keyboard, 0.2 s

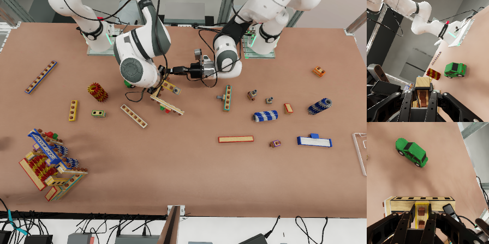R -112 744 464, 11 89 45, 48 -44 76, 31. L -75 744 523, -100 8 3, 9 89 45, 32. Camera 935, 0 95 32, 100 0 0

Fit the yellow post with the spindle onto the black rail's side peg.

R> w1 z26 L> x32
